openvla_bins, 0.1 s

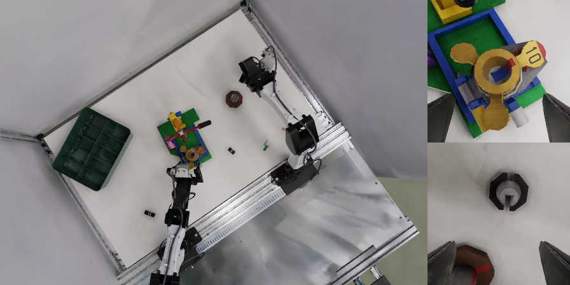R 177 -262 1353, 18 -37 91, 90 44 0, 75. L -101 89 1291, 11 -89 45, 98 3 -17, 76. Camera 1425, 0 -8 -100

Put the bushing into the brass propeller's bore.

128 128 131 127 128 128 228 128 128 128 128 128 128 233
